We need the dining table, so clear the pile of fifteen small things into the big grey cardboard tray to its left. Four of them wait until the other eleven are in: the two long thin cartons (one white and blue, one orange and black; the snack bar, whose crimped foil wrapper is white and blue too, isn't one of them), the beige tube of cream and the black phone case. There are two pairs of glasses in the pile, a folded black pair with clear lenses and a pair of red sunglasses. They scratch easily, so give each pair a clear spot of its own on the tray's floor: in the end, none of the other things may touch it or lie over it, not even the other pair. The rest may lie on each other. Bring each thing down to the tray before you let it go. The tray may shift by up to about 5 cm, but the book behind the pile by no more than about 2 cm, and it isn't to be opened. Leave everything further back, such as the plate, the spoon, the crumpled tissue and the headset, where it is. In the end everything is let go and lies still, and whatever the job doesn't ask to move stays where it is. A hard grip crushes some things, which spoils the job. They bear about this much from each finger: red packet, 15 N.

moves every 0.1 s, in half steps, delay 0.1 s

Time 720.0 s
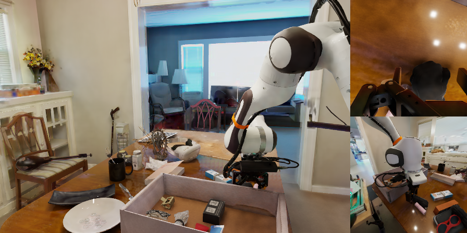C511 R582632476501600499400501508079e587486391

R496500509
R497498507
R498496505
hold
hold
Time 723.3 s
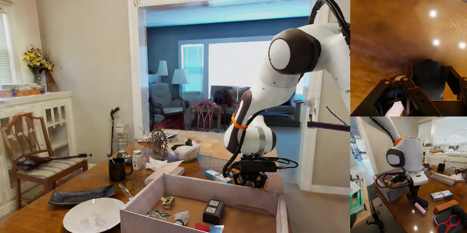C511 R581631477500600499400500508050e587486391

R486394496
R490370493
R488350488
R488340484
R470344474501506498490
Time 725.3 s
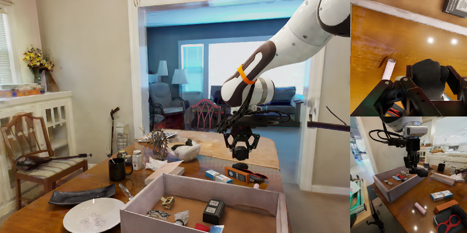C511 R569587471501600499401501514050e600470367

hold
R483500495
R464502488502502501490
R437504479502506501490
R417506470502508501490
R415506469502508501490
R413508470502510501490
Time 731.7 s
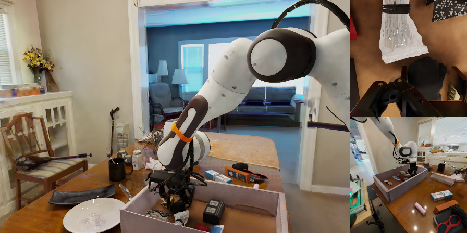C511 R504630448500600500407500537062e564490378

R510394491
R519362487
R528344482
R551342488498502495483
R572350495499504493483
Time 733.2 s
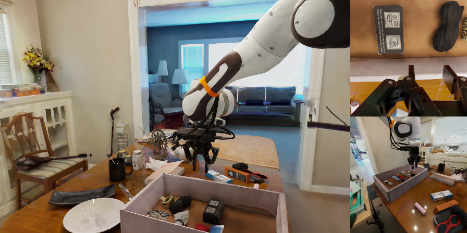C511 R529596460500600499409501541044e585475370

R594494526
R575494518
R579496519503502499500
R579496519
R589496526
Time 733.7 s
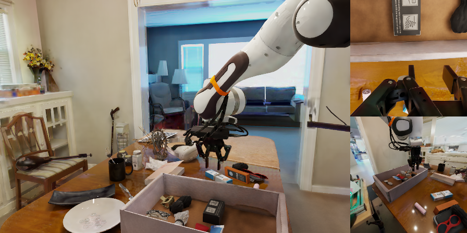C511 R542596467501600499409501542044e588474372

R571496518
R574498521502502501500
R575498522
R584500528
R567500521
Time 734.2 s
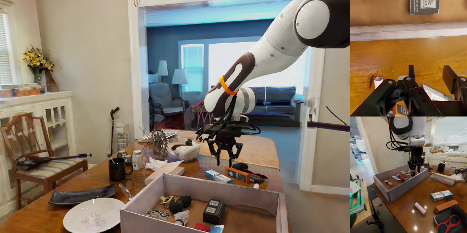C511 R557596473502600499410502543044e591474374

R571508522501502503500
R572514525502504501500
R580520531
R565520526
R567528527
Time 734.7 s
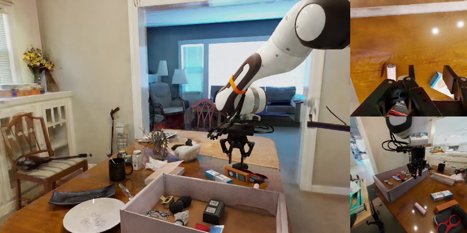C511 R568596478501600499411501545044e593474376

R567532532500502500500
R577538538
R562530532
R559530535
R551528533503502497500
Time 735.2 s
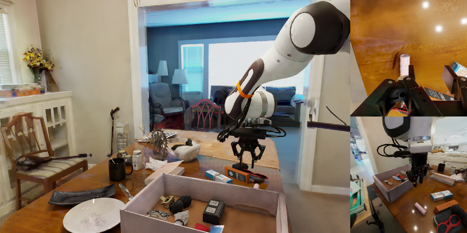C511 R581601482500600498411501546044e594476380

R547528532
R545526531
R541522527
R530516522
R526512520
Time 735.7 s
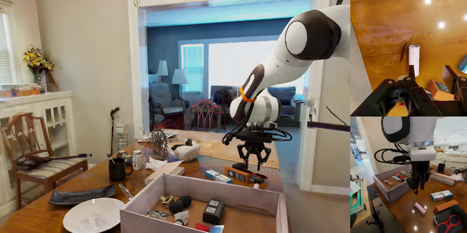C511 R588606486500600499412501547044e593479384

R522510519
R522510519
R523512517501502498500
R523512517
R523512517
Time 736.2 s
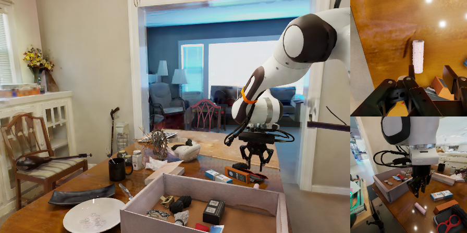C511 R591607488500600499412501547044e593480386

R518510514
R512506512
R509504508
R508502508
R508502508
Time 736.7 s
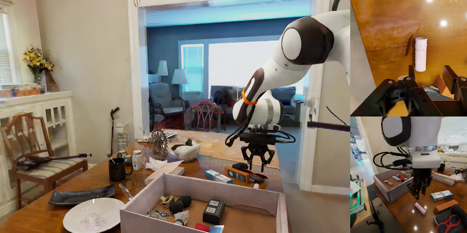C511 R593608489500600499412501547044e593481387

R508502508
R508502508
R507502505
R503502503
hold
hold
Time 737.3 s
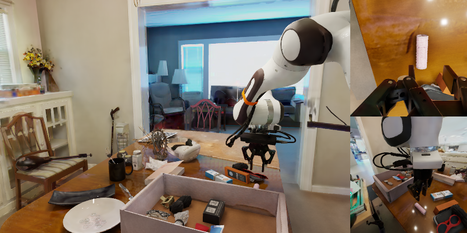C511 R594609490501600499412501547044e593481388

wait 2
R498516505
R497534512
R497560512
R498580510
R497568507
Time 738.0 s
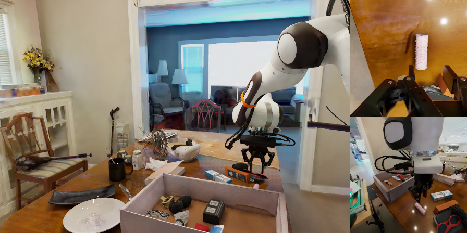C511 R594613491501600500412501548044e592483390

R498564505
R497556507
R495538507
R496536505
R497532503
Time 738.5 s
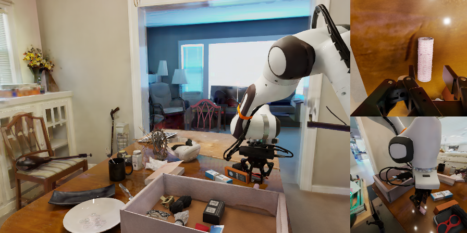C511 R594625491502600499412502547044e588489395

R495532502
R495524502
R495522502
R493520501
R493518501
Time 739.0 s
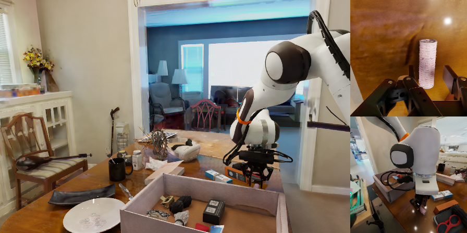C511 R594629491502600499412502547044e588492398

R495516496
R495514491
R496512489
R496508489
R496506489
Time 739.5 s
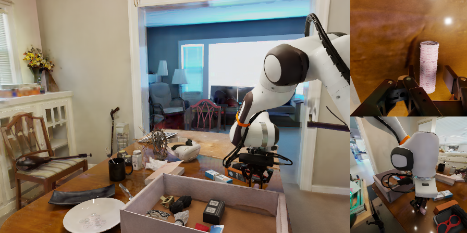C511 R594631491503600500412502547044e587493399

R496504489
R494502489
R496500489
R498498490
R499496493
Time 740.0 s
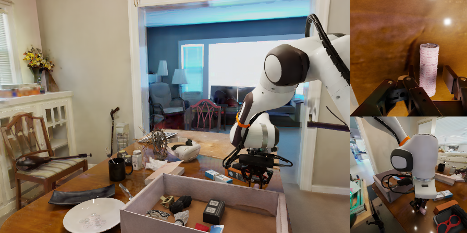C511 R594632491502600499412502547044e588493399

R498494495
R498492495
R497492497
R499492497
R499496497
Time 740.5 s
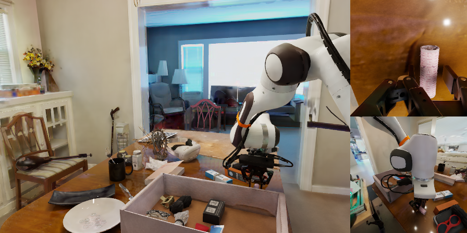C511 R594632490501600500412501547044e588493399

hold
hold
hold
hold
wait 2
R502502501500500500460
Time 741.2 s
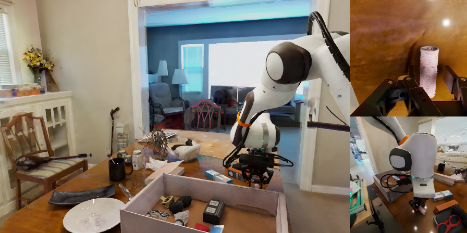C511 R593632490501600500412501547044e588492398

R502502501500500500460
R502502501500500500460
R501502503500500500469
R502502501500500500476
R502502501500500500476
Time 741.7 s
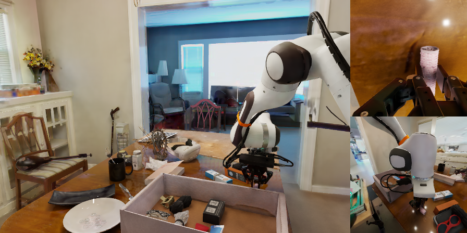C511 R594632490501600500412501547024e589491398

R502502501500500500476
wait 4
R499486502
R499470502
R497446501
R498426499
R501394494
R502368486
R491348476
R481336470
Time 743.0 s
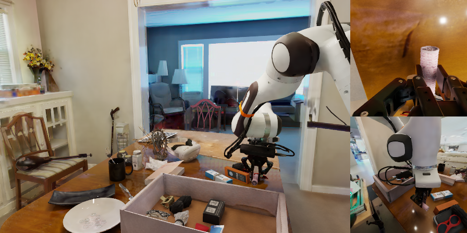C511 R594619492500600502411499546024e591486393

R469360462496492498490
R462390457496480498490
R461426454495468498490
R463452455495458496490
R462466457495450496490
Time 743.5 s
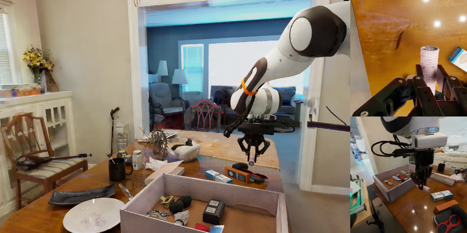C511 R587597489499600502407499536024e595477382

R457472459495448496490
R450474459495446496490
R446472459495446498490
R446472459496446498490
R447472457497446497490
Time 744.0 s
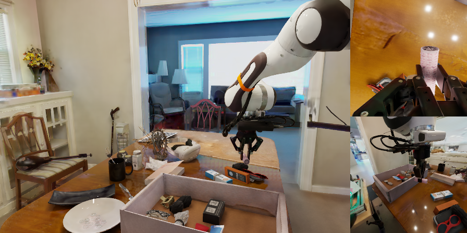C511 R577593485499600501400499503024e596475378

R449472458497446497490
R452474459497448497490
R467478466497462497490
R474480469497468497490
R480482471495472496490
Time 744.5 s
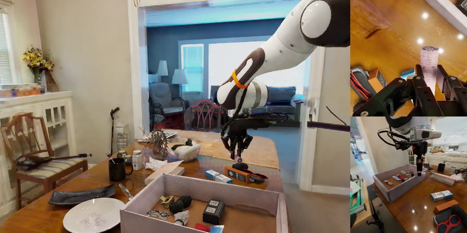C511 R566590481499600502404499473024e596473375

R482482472495474496490
R484482476497476497490
R489484480498482495490
R491484481498484495490
R491486481497484497490
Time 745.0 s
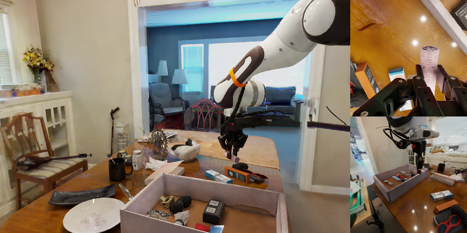C511 R562589479499600501409500458024e595473373

R489486480497484497490
R489486480497486497490
R495486481497490497490
R499488482497494497490
R505488485497496497490
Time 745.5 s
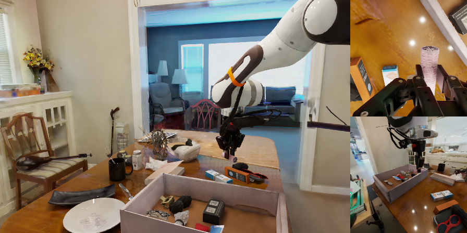C511 R559589478499600501412500452024e595473373

R506490485
R506490485
R506490485
R505490489
R503492493
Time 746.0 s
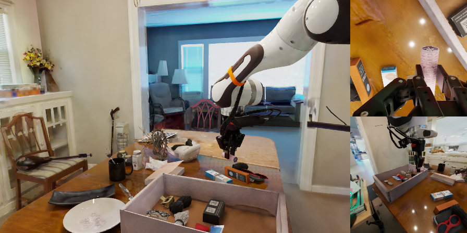C511 R560588476500600500413500450024e596472372

R503496497
R504500500
R504502502
hold
hold
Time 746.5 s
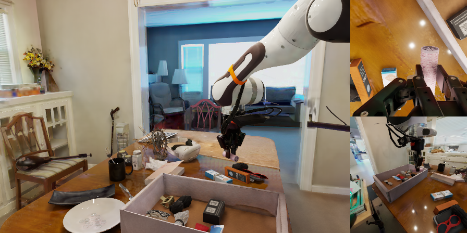C511 R560587475500600500414500450024e596472371

hold
hold
hold
hold
hold
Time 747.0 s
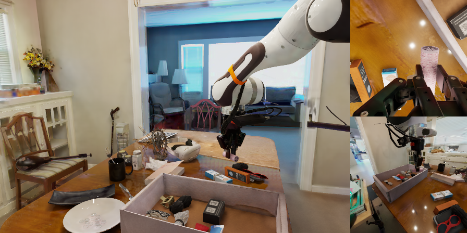C511 R560587475500600500413500450024e596472371

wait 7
R483502495500496500490
R464504488500492500490
R436504476502484501490
R419506466502478501490
R417506466502478501490
R414508467504476502490
R416508468504476502490
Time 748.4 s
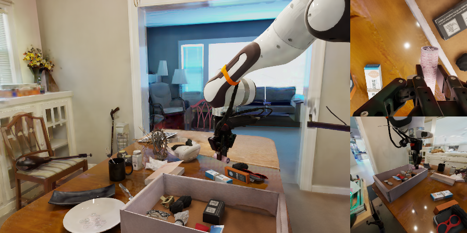C511 R549587470501600500418500442024e594472370

R413508469505474502490
R437508479503480503490
R435510480503480503490
R430510480503478503490
R416510476505474504490
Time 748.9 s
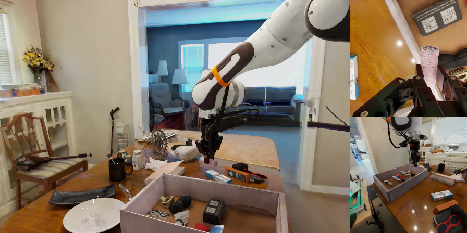C511 R535588464500600500426501433024e591472369

R431508483505478504490
R425508482505478504490
R422508483503476503490
R410508480503474503490
R429508488503478503490
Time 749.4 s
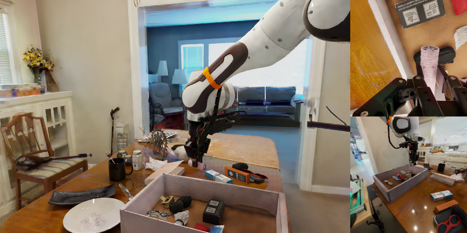C511 R523589457499600501434500425024e589473368

R425508487503478503490
R421508485503476503490
R410508482505474504490
R427508488503478503490
R421510485502478505490
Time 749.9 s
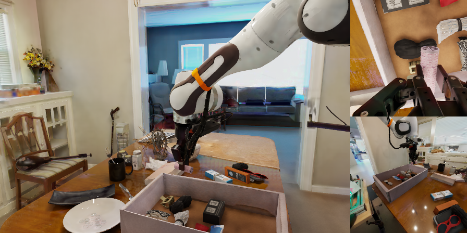C511 R510589452498600502444501417024e584474368

R420512484502476505490
R408512481502472505490
R425510487502478505490
R429532488502480505490
R434552491502482505490
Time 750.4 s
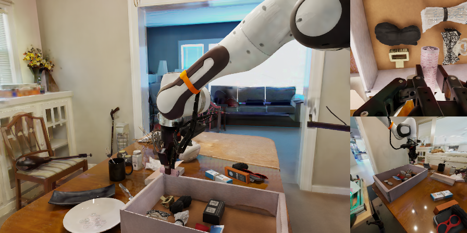C511 R497591446497600502454501411024e580477369

R434566491502482505490
R444584499500486504490
R453594508500490504490
R462602516500492504490
R471576516500494504490
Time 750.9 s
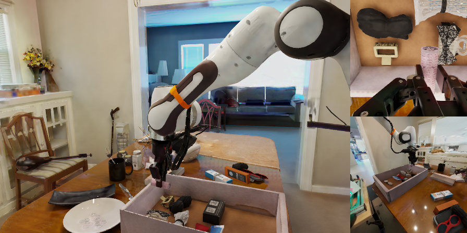C511 R490603444496600503461501408024e573482372

R477576514500496504490
R478574510500496504490
R479576508499496506490
R480562506499496506490
R480556506498498505490
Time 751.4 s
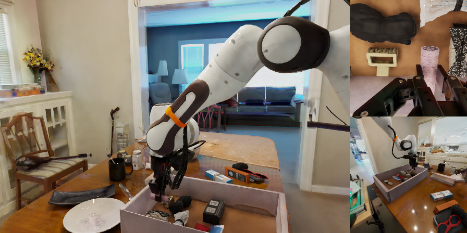C511 R489617445497600504461502408024e567488377

R480548506498498505490
R480542506499498506490
R481536505499498508490
R484532502499498508490
R487526499497498507490
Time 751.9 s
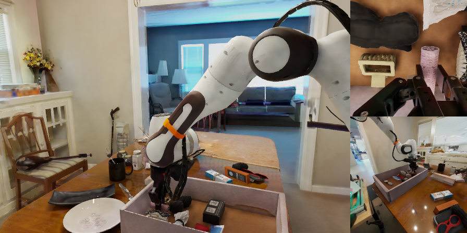C511 R489625445497600504462503408024e564492379

R490524498497498507490
R493522497497498507490
R492518499497498507490
R492518499497498507490
R492516499497498507490
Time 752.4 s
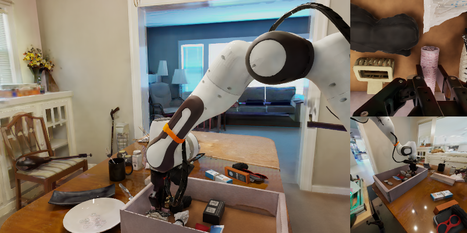C511 R489629445497600504462502408024e563493380

R491514500499498508490
R491510500499498508490
R492508499497498507514
R492506499498498505513
R492506499498498505513
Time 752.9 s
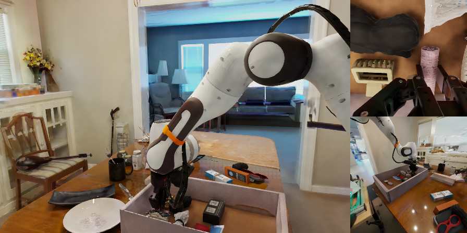C511 R489630445497600504462502407027e562494380

R494504499498500505506
R496504500
hold
hold
hold
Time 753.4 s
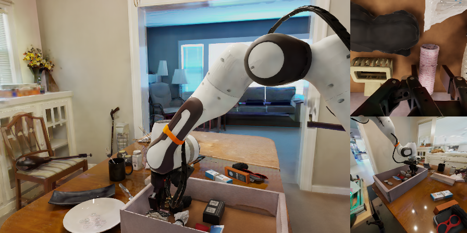C511 R488630445494600503462500407037e563494381

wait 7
R503478497
R503454497
R509418495
R514386493
R523352486
R536330483
